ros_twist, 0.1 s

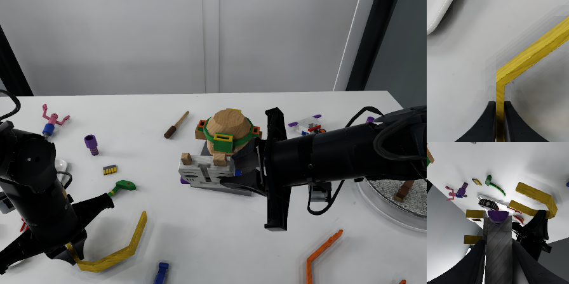R 289 -44 164, 30 79 -53, -92 10 -38, 20. L 243 210 29, -1 1 -100, 68 -74 -1, 5. Camera -2 -21 470, 76 1 -65, 0 -100 -1

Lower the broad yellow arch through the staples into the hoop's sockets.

right_twist: {linear: {x: 0.000, y: 0.000, z: 0.000}, angular: {x: 0.00, y: 0.00, z: 0.00}}
right_gripper: {position: 0.000}
left_twist: {linear: {x: 0.003, y: 0.001, z: -0.031}, angular: {x: 0.00, y: 0.00, z: 0.00}}
left_gripper: {position: 0.000}
